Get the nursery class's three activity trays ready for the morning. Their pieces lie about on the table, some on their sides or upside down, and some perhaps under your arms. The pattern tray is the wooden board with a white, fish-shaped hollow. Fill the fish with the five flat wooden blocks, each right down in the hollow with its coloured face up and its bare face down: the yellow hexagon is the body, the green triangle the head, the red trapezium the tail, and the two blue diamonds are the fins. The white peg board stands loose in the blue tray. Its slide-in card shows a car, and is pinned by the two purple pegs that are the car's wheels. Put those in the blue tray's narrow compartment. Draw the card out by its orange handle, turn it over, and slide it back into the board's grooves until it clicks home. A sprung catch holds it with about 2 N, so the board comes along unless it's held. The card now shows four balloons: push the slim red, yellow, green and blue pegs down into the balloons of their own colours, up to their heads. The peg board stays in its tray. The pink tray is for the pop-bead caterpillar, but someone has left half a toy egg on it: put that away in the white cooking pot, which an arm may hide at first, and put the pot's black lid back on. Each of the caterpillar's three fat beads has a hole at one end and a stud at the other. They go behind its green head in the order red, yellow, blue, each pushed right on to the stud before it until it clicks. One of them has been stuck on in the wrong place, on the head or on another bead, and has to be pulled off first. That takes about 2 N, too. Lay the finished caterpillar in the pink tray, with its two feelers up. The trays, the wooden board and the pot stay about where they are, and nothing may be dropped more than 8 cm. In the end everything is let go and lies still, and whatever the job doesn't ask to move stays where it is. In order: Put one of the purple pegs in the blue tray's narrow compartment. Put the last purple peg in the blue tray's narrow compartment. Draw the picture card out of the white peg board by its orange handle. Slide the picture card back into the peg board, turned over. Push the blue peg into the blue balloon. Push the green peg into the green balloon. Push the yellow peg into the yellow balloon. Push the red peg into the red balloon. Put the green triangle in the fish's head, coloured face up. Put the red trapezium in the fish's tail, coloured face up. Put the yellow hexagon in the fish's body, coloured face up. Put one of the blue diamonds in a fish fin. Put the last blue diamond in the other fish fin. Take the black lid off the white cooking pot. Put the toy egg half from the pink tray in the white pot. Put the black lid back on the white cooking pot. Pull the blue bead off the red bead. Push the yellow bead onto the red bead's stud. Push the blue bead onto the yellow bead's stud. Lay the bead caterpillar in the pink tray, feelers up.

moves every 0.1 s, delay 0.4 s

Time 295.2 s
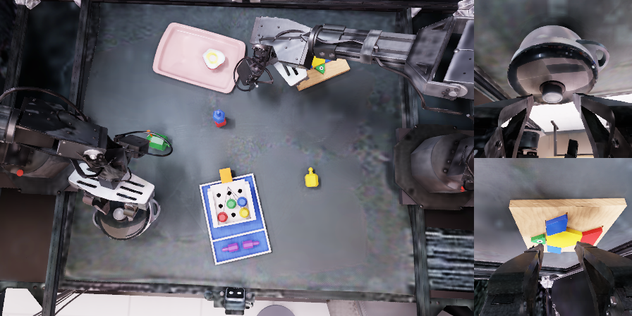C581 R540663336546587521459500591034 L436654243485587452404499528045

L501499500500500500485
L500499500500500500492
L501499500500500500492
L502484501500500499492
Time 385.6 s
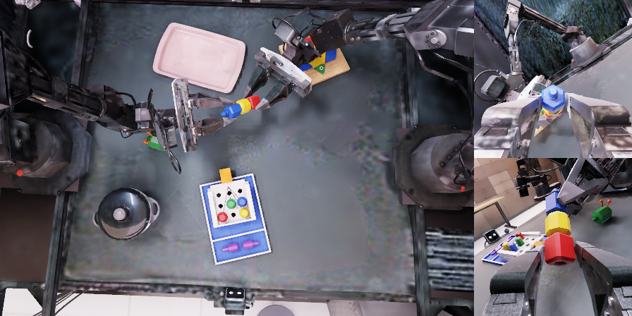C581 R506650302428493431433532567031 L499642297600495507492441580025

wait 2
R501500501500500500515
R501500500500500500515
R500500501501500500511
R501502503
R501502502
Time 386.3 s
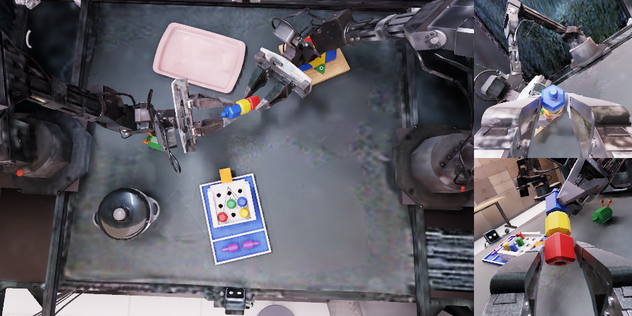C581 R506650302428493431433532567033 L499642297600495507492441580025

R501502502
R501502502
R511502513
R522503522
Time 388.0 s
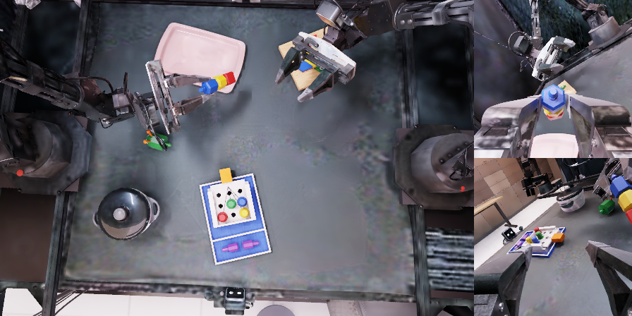C581 R525640306425500434439539569060 L485642312597498523480441578025

R483505493507490489500 L468501535500487501490
R482505494508492489500 L468502535499487501490
R482505494508493489500 L468502534500486501490
R482506495508493488500 L468503533500487501490
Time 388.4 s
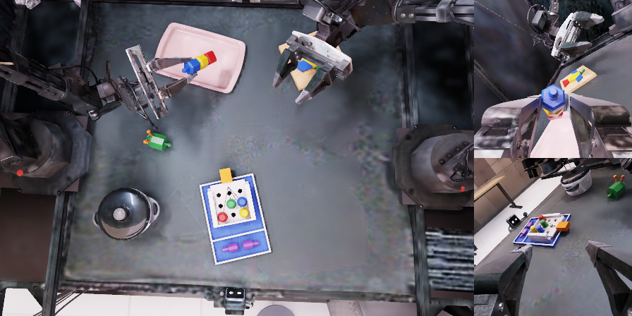C581 R523640304433514427438544565060 L475642324593499537470441575025

R481505494509494488500 L469502534500487500490
R480507494509496488500 L468502535500486500490
R479508494510496488500 L468503534500486500490
R478509494510497488500 L468504533500487500490
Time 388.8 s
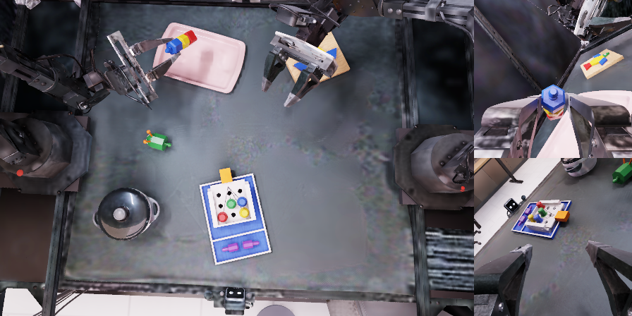C581 R517641302443530423438547563060 L465642335586500551459441569025

R478508494510498489500 L467505534500486500490
R478509493510499489500 L467506534500486500490
R477509493510501489500 L468505534500487500490
R476509494511502489500 L468504535501487500490
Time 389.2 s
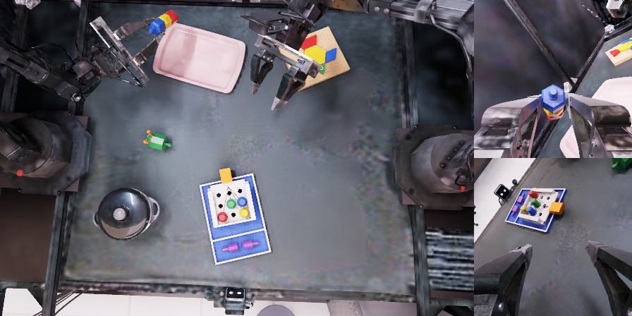C581 R511641300453546425442548566060 L455641347578498563448441562025

R476509494511503489500 L469503536502487500490
R471509493514505489500 L480504524501492500490
R467510491516507489500 L490504512500496500490
R462510490517510490500 L497503506
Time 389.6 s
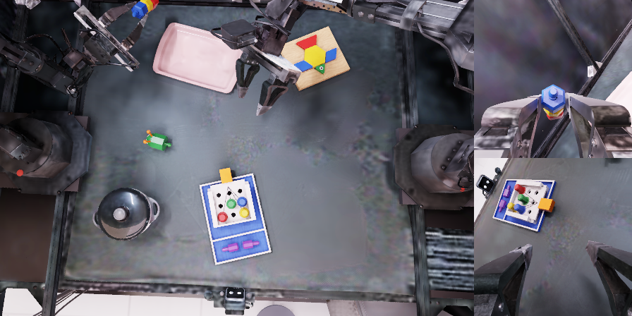C581 R504643298460561432449547572060 L444642358567497574439441553025

R461510489517511491500 L499503504
R459509491517514494500 L499503504
R459508490517515496500 L499503503
R458508491516516499500 L499502503
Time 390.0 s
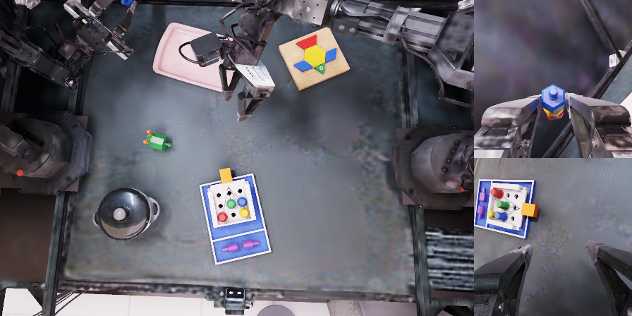C581 R495645296466577446463541583060 L438642364560496580435440547025

R458508489515516501500 L498502502
R457508490514518504500 L498502502
R457507489513518506500 L499501501
R457510489512517507500
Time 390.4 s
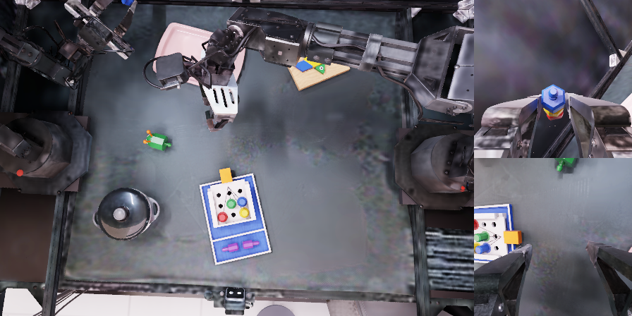C581 R482647293466589469482526595060 L439642365560496580435440547025

R458513489510516508500
R468513492507511507500
R475513493506507506500
R480515495504506504500
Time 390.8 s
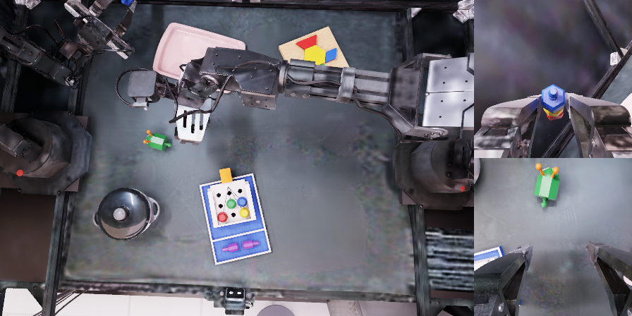C581 R469650290460591493505511599060 L438643365560496580435440546025

R482516495503505503500
R484512495502503503500
R486509495502502504500
R488508494502502503500
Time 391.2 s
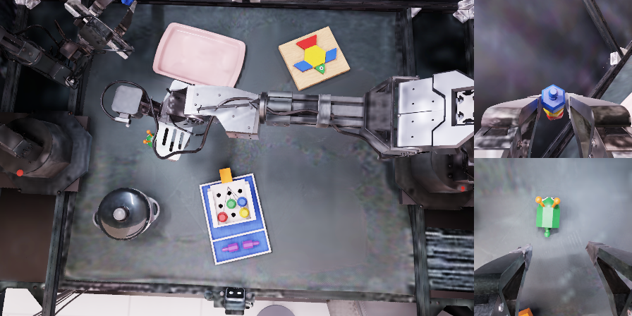C581 R460654288454589506519503598060 L438643365560496580435440546025

R489506495502501503500
R490504495502501503500
R491504496
R491503496
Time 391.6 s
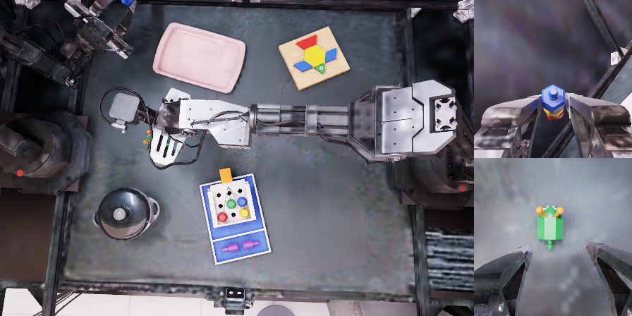C581 R456659287453588510524502597060 L438643365560497580435440546025

R491504496501501502500
R491503496
R493502495
R494498495
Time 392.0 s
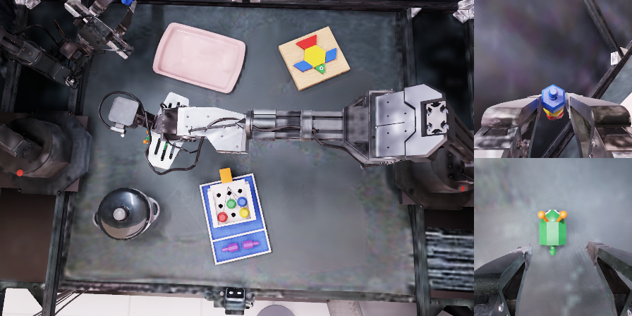C581 R455661286453587512525501597060 L438643365560497580435440546025

R496500497
R495500498
R496500498
R496498498
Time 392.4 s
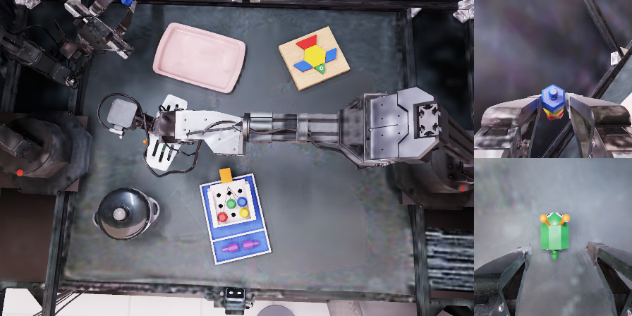C581 R454662286453587513526500596060 L438643365560497580435440546025

R497499498
R499500498
hold
hold
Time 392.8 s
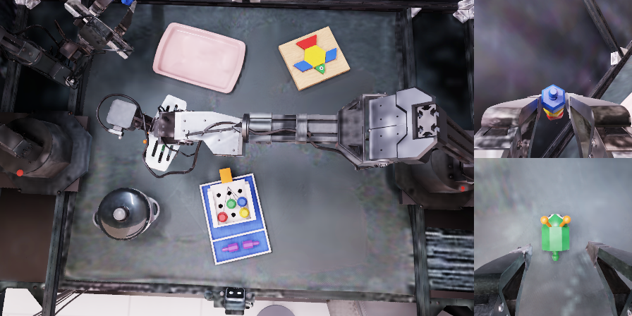C581 R453662286452587513526500596060 L438643365560497580435440546025

hold
hold
R497515502500501500500
R494529506500502500500
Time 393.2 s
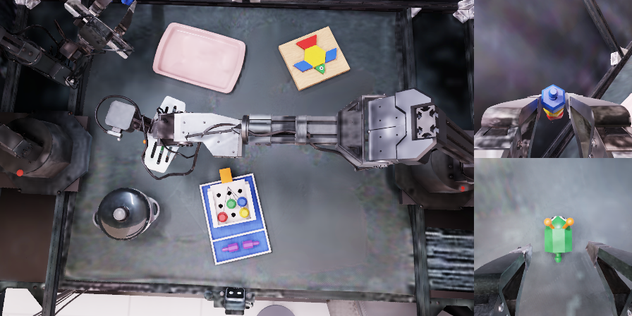C581 R452662285451586513526500597060 L438643365560496580435440546025

R495526505
R495515505
R496509504
R497506504
R498501505
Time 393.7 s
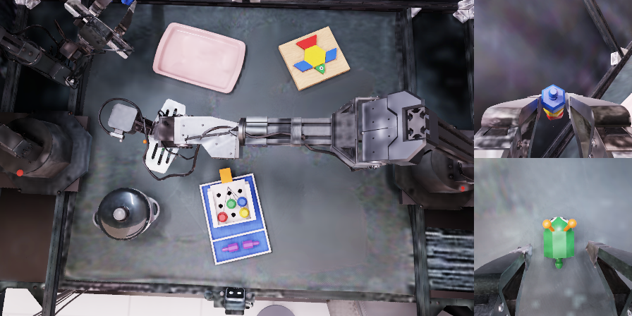C581 R452668285452587513527500596060 L438643365560496580435440546025

R498498504
R499499504
R499499505
R499499504
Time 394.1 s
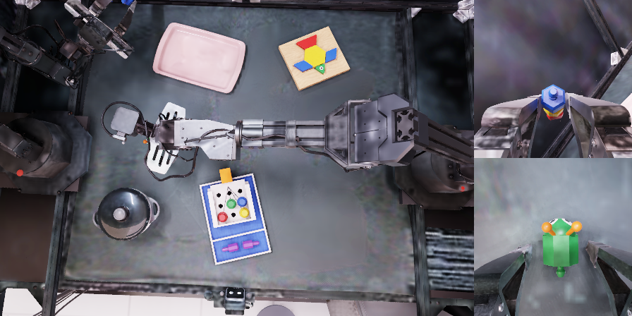C581 R451672286452587513527500596060 L438643365560496580435440546025

R499499504500501500492
R499499503500501500492
R501501503500501500484
R501500503500501500484
R500499502500500500484
R501499501500500500484
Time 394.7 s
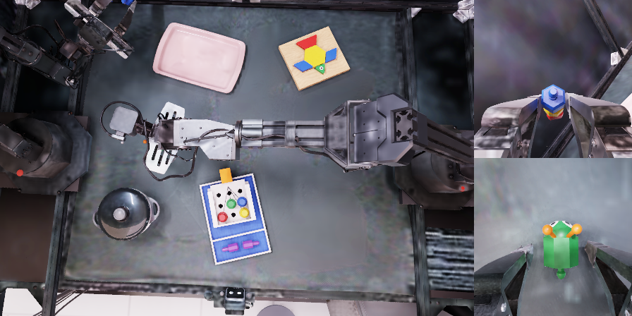C581 R450671286451586513527500596055 L438643365560496580435440546025

R501500500500500500484
R501501500500500500492
R501500500500500500492
R501499500500500500492
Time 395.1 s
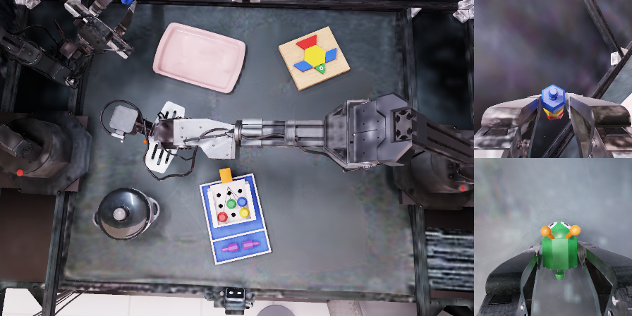C581 R450671286451586514528501596036 L438643365560496580435440546025

hold
R502501500
R502501500
R505487502498503499490
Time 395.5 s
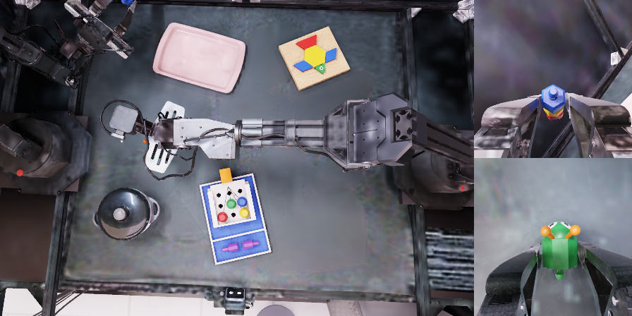C581 R450671286451586514528501596036 L438643365560496580435440546025

R509473503497505498490
R506473502497505499490
R509472504495509500490
R515476507492514499490
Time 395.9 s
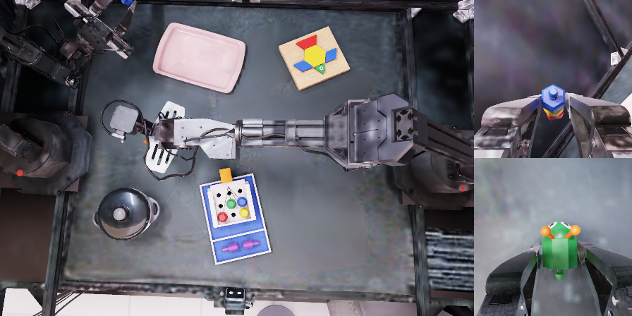C581 R450671286451586514528501596036 L438643365560496580435440546025

R521476509490518499490
R523479511490519498490
R523481510490519498490
R522484509490519498490
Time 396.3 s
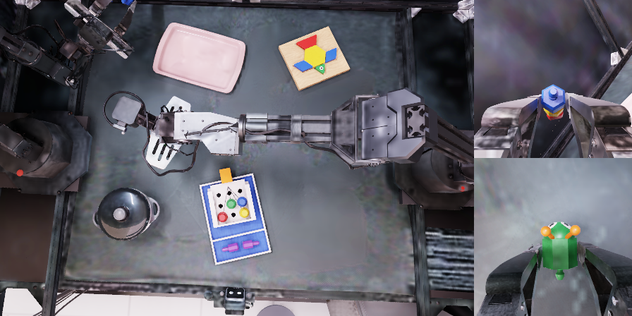C581 R455667287457589514537504593036 L438643365560496580435440546025

R522487508491518497490
R522488508491518497490
R522490508491519497490
R522490509492519496490
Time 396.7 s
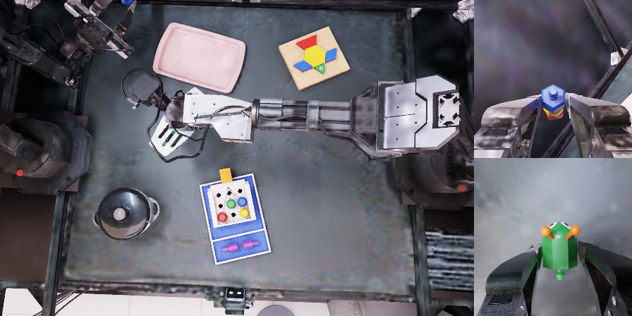C581 R464662291463592512559513580036 L438643365560496580435440546025

R522491509492519496490 L510500489499504500490
R521492507492519497490 L520500479498508501490
R514492505495512498490 L519500479498507501490
R514493506495512498490 L520502476498508501490
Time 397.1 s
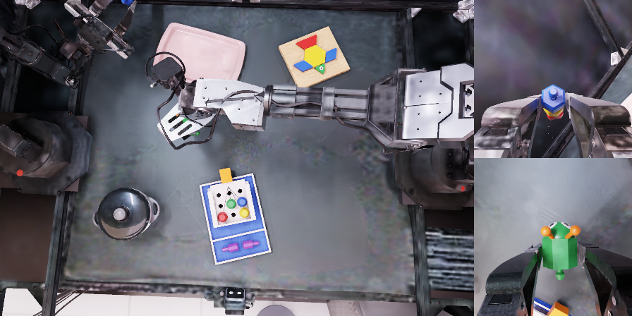C581 R473661294471595509577517561036 L438643365560496580435440546025

R517494505494515497490 L522503472498510501490
R520493508494519496490 L527502467497512501490
R522494510494520496490 L529502465497513501490
R522493510494519496490 L529502465498513501490
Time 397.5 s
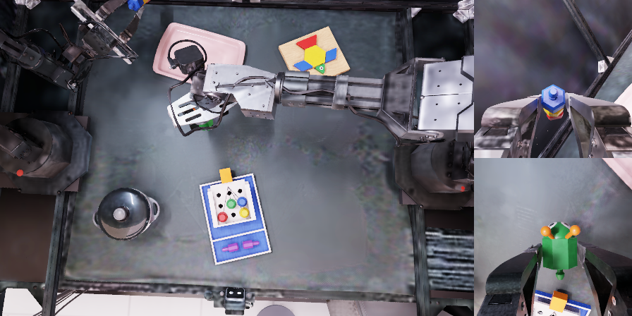C581 R480660297478597507589517542036 L444642360565497576438440551025

R522494508493519496490 L528503465498513501490
R522494507493520495490 L529503465498513501490
R522495508494520495490 L529502466498513501490
R522495508494520495490 L528503465498513501490
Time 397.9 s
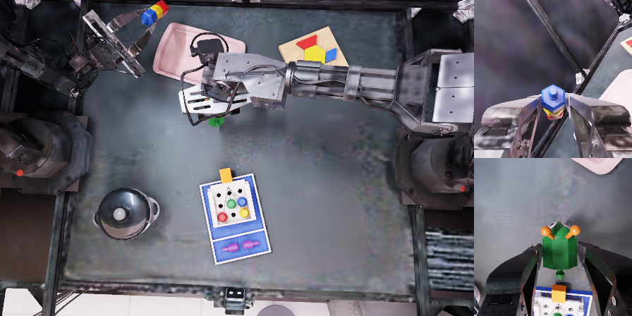C581 R487659299484599504597515519036 L453642350575498566446440559025

R522496508494519495490 L528502466498512501490
R522497508495520494490 L528502466498512500490
R522497508495520494490 L530502467498513500490
R523498507495520494490 L530501468499513499490
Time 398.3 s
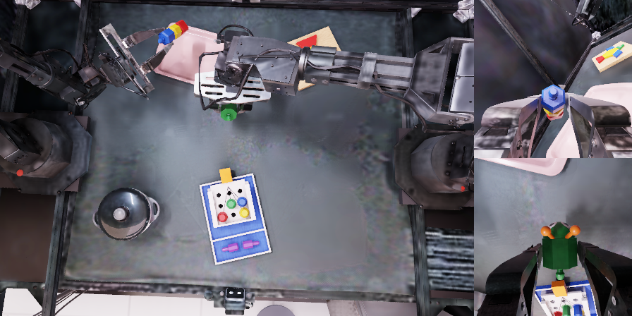C581 R496658302491600499599509493036 L463642338584499554457440567025

R523498508495520494490 L530501468499512500490
R523500508495519493490 L530502467499512500490
R523502509494519493490 L530504468499512500490
R525505508494519492490 L530504468499511499490
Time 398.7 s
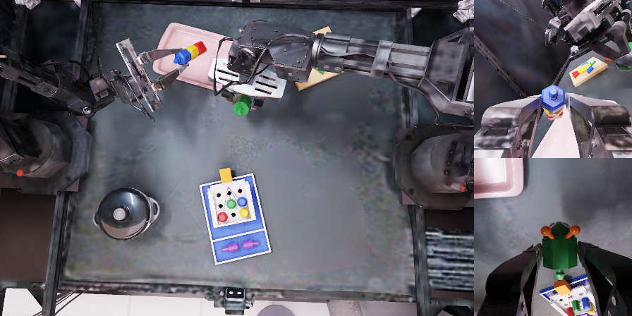C581 R504658305497600494595501467036 L472642326591500540467441574025

R526508508494519491490 L530505468499511499490
R526510507495518491490 L529503469499510499490
R522509506496515492490 L525504474499509499490
R518508505496512493490 L520504479499507499490
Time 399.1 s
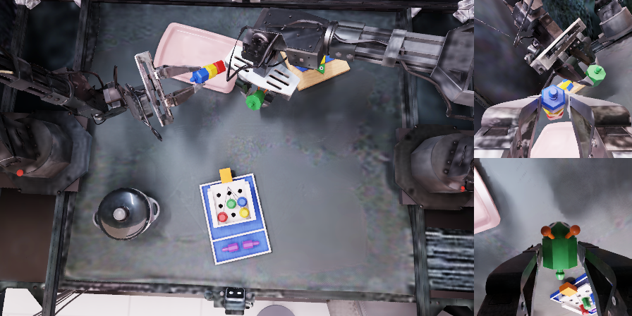C581 R512658308503599488583491445036 L482641315596498527478440577025

R511506503497507495490 L513504487499504500490
R502502499498503497490 L511504489499504500490
R497500496 L510504489499503500490
R494500494 L510503490499503500490
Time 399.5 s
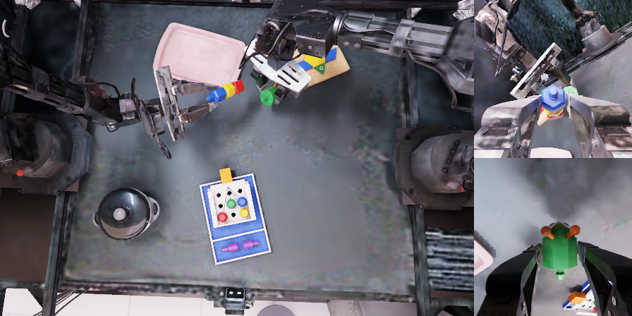C581 R520661311509598482568480430036 L491641305599496515485441579025

R492500494 L509504489499503501490
R491501494 L508504492499502500490
R492502493 L507504493499502500490
R492502494 L506503495
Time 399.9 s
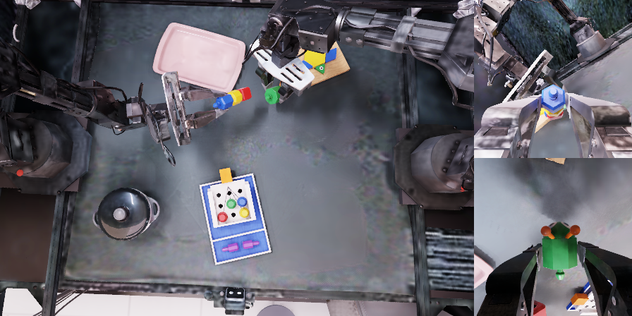C581 R522661311511597479564477427036 L495641301599495511488441580025

R492502494 L506503494499502500490
R492502494 L506504494
R493502495 L505504494
R494503495 L504503496
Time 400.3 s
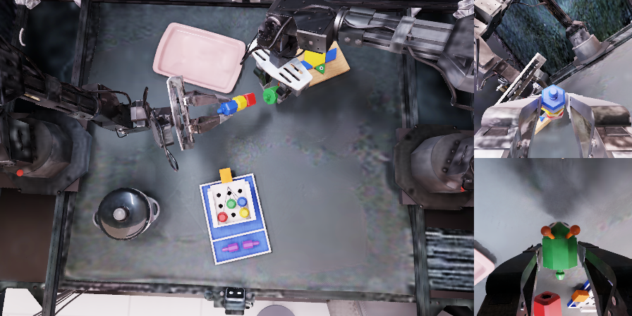C581 R521660311511597480564477426036 L497641298599495509490441580025

R495504496 L503503498
R495504496 L502504499
R495504496 L502504498
R495504496 L501504499
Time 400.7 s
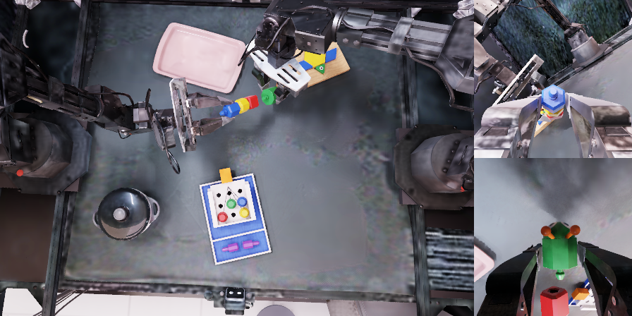C581 R520659310511597480564477427036 L498641297600494508490441580025

R496503496 L501503499
R498502498 L501502500
hold
hold
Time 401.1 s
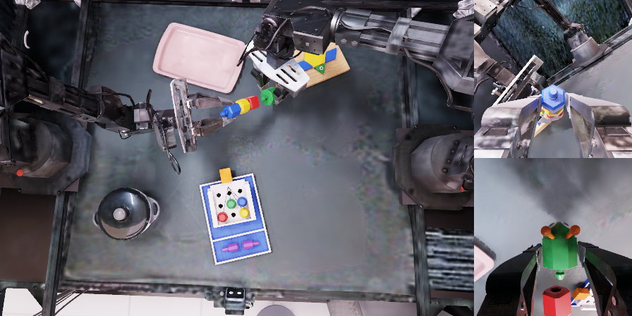C581 R520660310511597479564477427036 L498641297600495508491441580025

hold
hold
hold
hold
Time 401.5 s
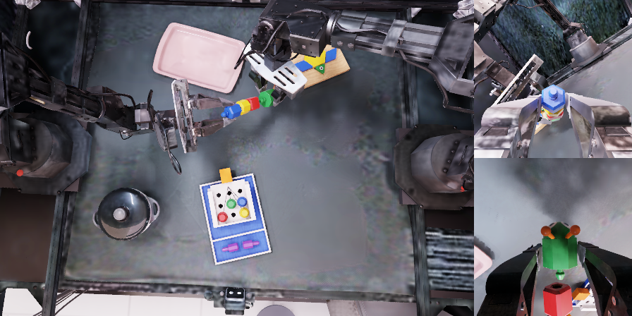C581 R519660309512597479564476427036 L499642297600495508491441580025

R498502500499499503490
R496504500498498505490
R496505501498498505490
R499502500
R500501499
R502501500
R502501500
R503502501
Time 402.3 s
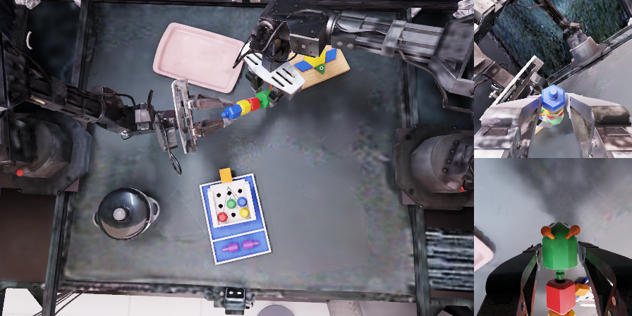C581 R516660308507597478567479429036 L499642296600495507491441580025

R502501501
R502501502
R502501501
R502501501
R502501501
R502501500
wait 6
